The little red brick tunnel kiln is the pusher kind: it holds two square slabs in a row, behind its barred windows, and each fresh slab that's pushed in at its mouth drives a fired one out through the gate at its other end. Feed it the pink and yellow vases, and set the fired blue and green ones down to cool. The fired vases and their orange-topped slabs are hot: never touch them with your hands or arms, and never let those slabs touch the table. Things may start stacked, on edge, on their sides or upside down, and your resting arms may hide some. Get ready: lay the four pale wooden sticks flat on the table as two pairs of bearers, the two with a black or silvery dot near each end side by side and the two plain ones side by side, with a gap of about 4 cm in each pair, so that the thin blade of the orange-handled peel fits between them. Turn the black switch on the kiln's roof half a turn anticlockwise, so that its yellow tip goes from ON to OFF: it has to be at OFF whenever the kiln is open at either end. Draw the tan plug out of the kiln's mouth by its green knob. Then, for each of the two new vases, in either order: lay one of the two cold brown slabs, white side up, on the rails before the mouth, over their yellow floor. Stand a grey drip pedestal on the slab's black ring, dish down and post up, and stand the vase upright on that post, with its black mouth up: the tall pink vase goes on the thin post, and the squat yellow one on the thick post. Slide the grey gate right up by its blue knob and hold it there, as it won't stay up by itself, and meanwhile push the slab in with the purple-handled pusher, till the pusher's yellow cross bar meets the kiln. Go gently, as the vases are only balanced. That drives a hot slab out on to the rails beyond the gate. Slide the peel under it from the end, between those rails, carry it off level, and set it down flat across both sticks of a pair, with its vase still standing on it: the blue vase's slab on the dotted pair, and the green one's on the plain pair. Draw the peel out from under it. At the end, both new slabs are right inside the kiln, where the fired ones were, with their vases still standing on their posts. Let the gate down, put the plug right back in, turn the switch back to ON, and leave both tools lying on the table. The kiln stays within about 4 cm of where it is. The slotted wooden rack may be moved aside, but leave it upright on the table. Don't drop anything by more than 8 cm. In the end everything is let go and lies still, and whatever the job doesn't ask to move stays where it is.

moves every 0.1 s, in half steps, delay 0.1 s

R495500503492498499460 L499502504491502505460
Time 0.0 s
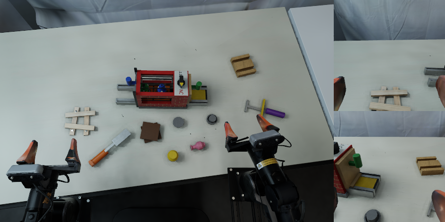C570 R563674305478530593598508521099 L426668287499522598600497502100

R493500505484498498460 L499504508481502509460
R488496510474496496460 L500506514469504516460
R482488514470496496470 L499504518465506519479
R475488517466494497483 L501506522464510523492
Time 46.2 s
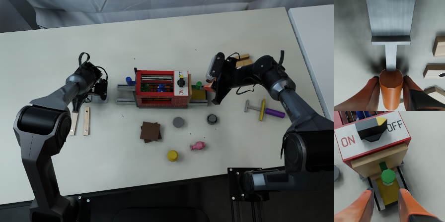C570 R539682339448582523540500592027 L417715338450586501497499400026

R500500500500500500511 L502498500500500500515
L505494509
L505494509
L505494509
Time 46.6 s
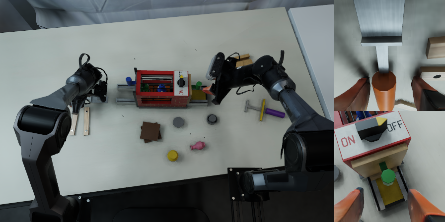C570 R539682339448582523540500592043 L417716337449586499497497400044

L505494509
R487516506 L503496508
R476532511502500502500 L503496508
R472542514 L517472506
R470544514 L532450502
R474536512 L533446493507488495500
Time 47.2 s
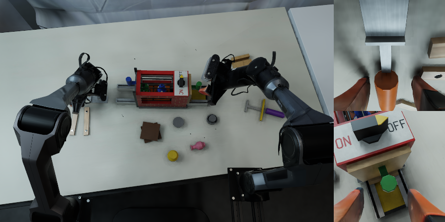C570 R536687340447582523539499592043 L418715337450586499498498400044

R476532511 L532448484511478491500
R485520508 L521464481516466486500
R491510505 L513476480518460484500
R496502501 L509486477518456484500
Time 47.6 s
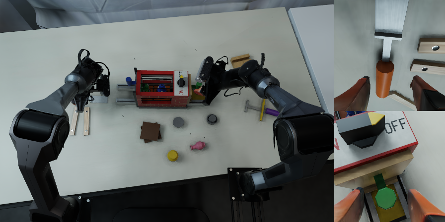C570 R533692342448582524539498592043 L423708336454589499510504401044

L506492473516454484500
L506492475516454484500
L506492475516454484500
L507492477516454484500
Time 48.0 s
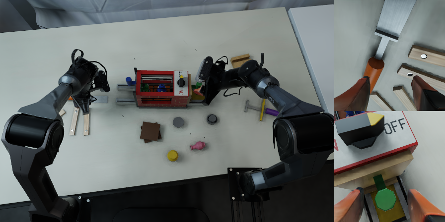C570 R533692342447582524540499592043 L425706333462593497534511407044

L505492477516454484500
L505492477516454486500
L507492477514454486500
L507492477514452486500
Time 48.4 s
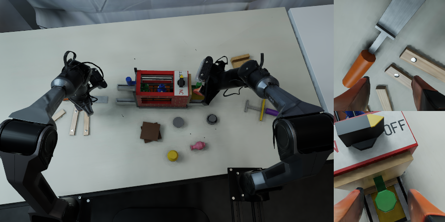C570 R532692342447581524540499592043 L426705329470595496557515419044

L507492477514452486500
L507492477512452486500
L507492477512452486500
L507492477510452485500
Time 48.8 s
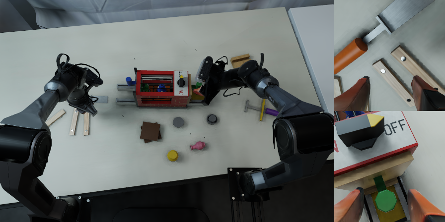C570 R532692342447581524540499592043 L428704325478598495577514438044

L505492477510452485500
L505492478510452485500
L507492479510452485500
L507492479510452487500
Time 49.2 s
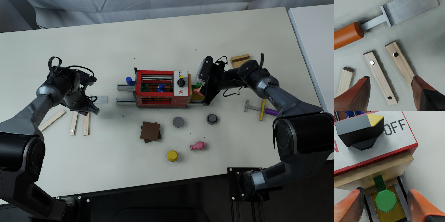C570 R532692342447581524540499592043 L429703322487599495591510460044

L507492479508450487500
L507492479506450487500
L507492479506450487500
L504494484505466491500
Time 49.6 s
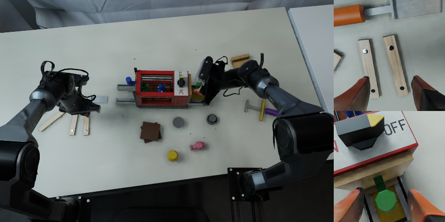C570 R532692342447581524540499592043 L431702319495600496599505486044

L501502490505476495500
L499508492503484496500
L499514492503484496500
L499514492503484496500
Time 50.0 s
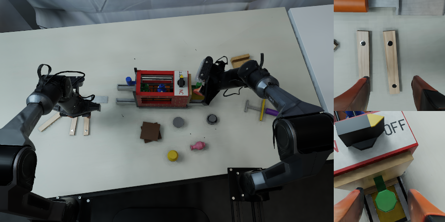C570 R532692342447581524540499592043 L431703317498600497600502499044

L501514494503486496500
L499510496503490496500
L499506496502494498500
L498504498
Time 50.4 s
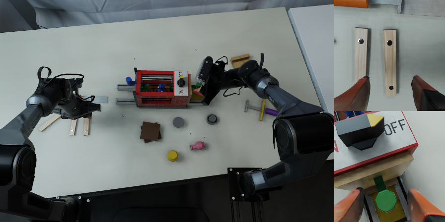C570 R532692342447581524540499592043 L432704317500600498600500505044

L498502498
hold
L498500498
L498500498
hold
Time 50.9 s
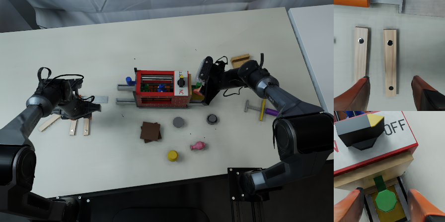C570 R532692342447581524540499592043 L432705316501600498600500506044

hold
hold
hold
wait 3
R500500500500500500466 L500520500
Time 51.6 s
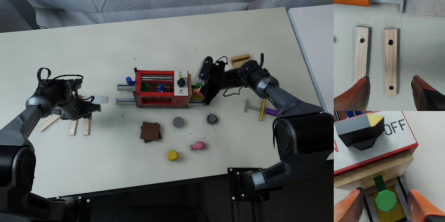C570 R532692342447581524540499592043 L431705316501600498600500506044

R500500500500500500466 L500542500
R500500500500500500479 L500554500
R500500500500500500490 L500560500
R500500500500500500490 L500554500
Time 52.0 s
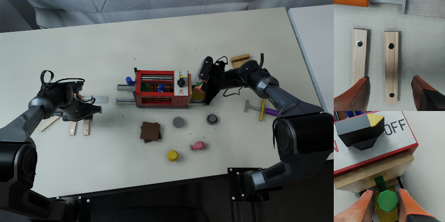C570 R532692342447581524540499592019 L431710317500600500600500507044

R500500500500500500490 L502550500
R518500499 L502534498
R535498497 L502520498
R555496496 L503512496
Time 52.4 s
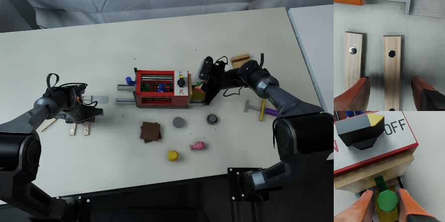C570 R533692342447581524540499592019 L431716317500600500600500507044

R569496496 L503510496
R569478514 L503510496
R565460529 L501508496
R548456533 L501506496
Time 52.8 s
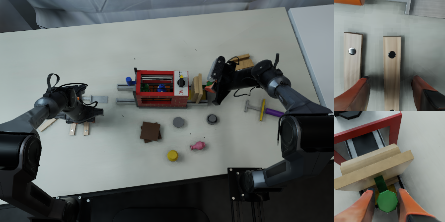C570 R543692343447582523541500591019 L431716317500600499600500507044

R535464551 L500504498
R529478567
R527484579
R513490583
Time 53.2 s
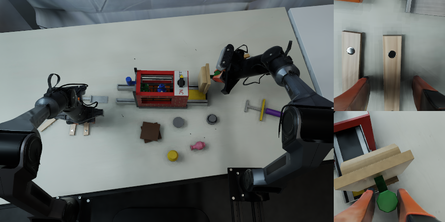C570 R548688352447582523539499592019 L431717316500600499600500507044

R495494582
R483498578
R464504572
R447506563
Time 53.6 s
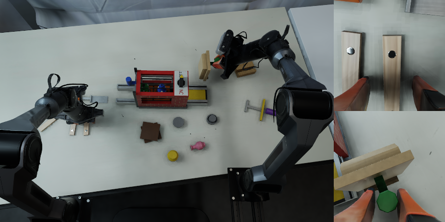C570 R549690366447582524540499592019 L431717316500600499600500507044

R440508554
R458500541
R465498531
R468498528
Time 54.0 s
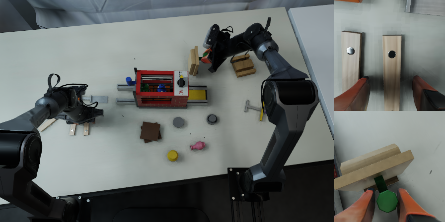C570 R539694372446582520538502592019 L431717316500600499600500507044

R468498526506502499490
R470498524506502499490
R475494521
R481492520
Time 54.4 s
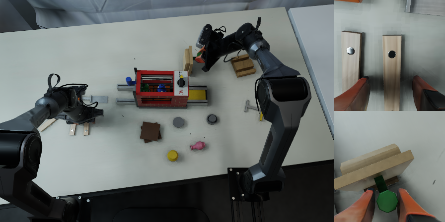C570 R534696374447582520538502592019 L431717316500600499600500507044

R490492517
R498496516506502501490
R500498514506500501490
R500500512
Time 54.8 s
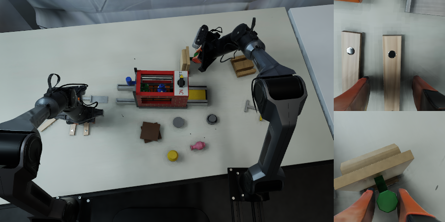C570 R532698375447582520539502592019 L431717316500600499600500507044

R500498512
R501498510
R501498510
R503498508
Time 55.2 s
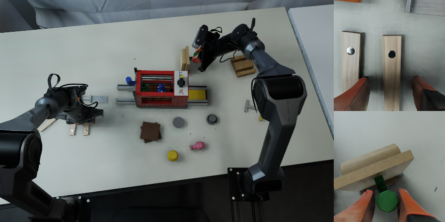C570 R532698375447582521538501592019 L431717316500600499600500507044

R503498508
R503498508
R503498508
R503498506
R503498506
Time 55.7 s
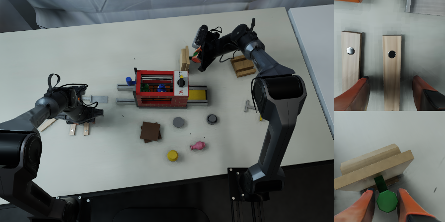C570 R532698376446582521538501592019 L431717316500600499600500507044

R501498504
R501498504
R502498502
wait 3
R502498500500500500514 L502500500500500500465
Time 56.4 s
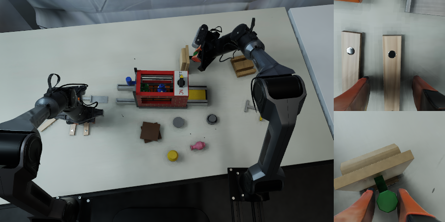C570 R532698376447582522539500592019 L431717316500600499600500507044

R502498500500500500513 L500500500500500500465
R502498500500500500509 L500500500500500500479
L500500500500500500493
R499500496 L500500500500500500493
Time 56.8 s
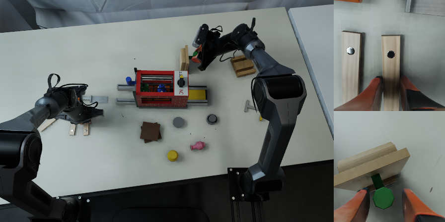C570 R532698377447581523539500592031 L431717316500600499600500507016

R499500496 L500500500500500500493
R511482491
R524464485
R532438476 L506474499500506500490
R531418466 L511448495500512500490
R521428465 L512456498500516500490
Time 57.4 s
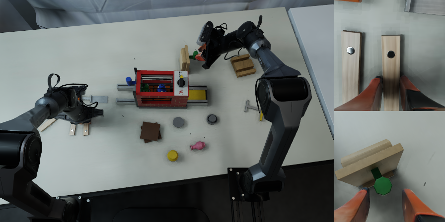C570 R536693376447581524539498592031 L431716316501600498600500506016

R510450469 L512474502502516500490
R504470472 L512492502502512500490
R501478476 L510496503504510501490
R503480480 L508498503504510501490
